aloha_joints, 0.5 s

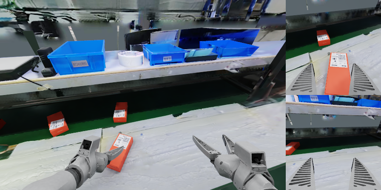R joints -127 3 9 -164 4 -18 7, 348 -263 218, 93 0 -36, 1 -100 3, 119. L joints 102 10 -4 -163 -3 58 -9, 371 184 122, 77 -18 -61, -24 -97 -1, 118. Base. Camera 53 27 657, 81 -1 -58, -1 -100 0
[1.782, 0.169, -0.069, -2.849, -0.054, 1.016, -0.160, 0.99, -2.211, 0.061, 0.163, -2.854, 0.075, -0.313, 0.120, 0.99, 0.000, 0.000, 0.000]

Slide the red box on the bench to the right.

[1.593, 0.229, -0.015, -2.781, -0.062, 1.213, -0.186, 0.99, -2.211, 0.061, 0.163, -2.854, 0.075, -0.313, 0.120, 0.99, 0.000, 0.000, 0.000]
